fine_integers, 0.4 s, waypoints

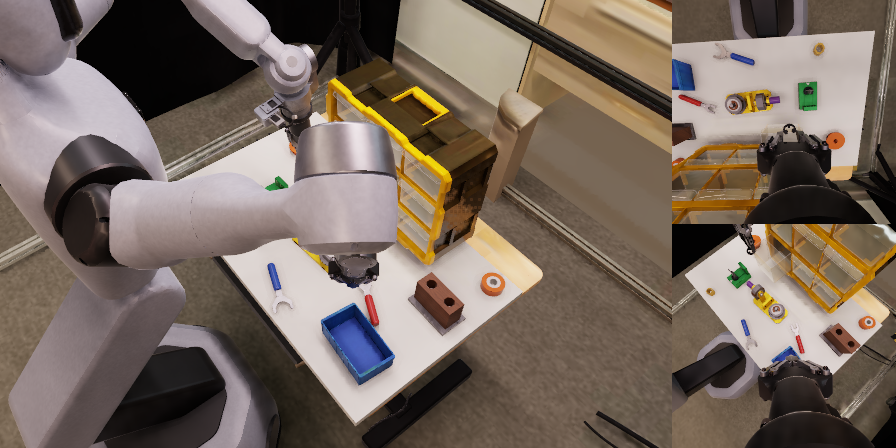R 342 -260 170, 17 20 -97, 77 -64 0, 0. L 481 91 142, 11 0 -99, 1 100 0, 31. Camera -55 -728 1128, 38 50 -78, 79 -61 0
34161,-25958,16998,-27250,-12747,-3642,0,48078,9119,14153,152,30299,-32,3057

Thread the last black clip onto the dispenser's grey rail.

34144,-25947,16989,-27244,-12761,-3652,0,42761,13270,13682,1184,30328,-60,0
